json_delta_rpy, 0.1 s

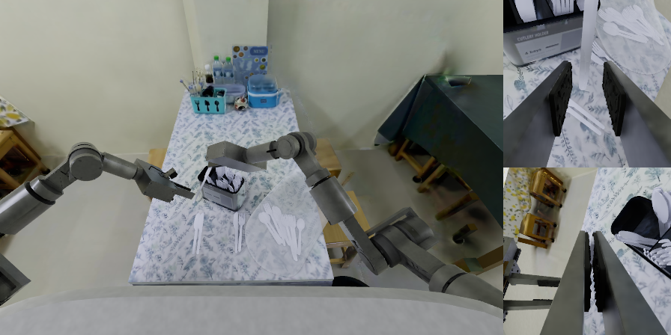R 592 133 271, 37 69 -62, 27 -72 -64, 2. L 519 213 209, 17 -62 -76, -76 -58 30, 23. Base. Head 0 49. Camera 61 2 868, 66 0 -76, 0 -100 0

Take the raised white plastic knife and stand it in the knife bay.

{"right": {"position": {"x": 5.8, "y": 3.7, "z": 18.7}, "rotation": {"roll": -3.9, "pitch": -4.9, "yaw": 2.5}, "grip": 0.00}, "left": {"position": {"x": -6.6, "y": 3.4, "z": -14.4}, "rotation": {"roll": 4.1, "pitch": 2.9, "yaw": 5.6}, "grip": 0.20}}
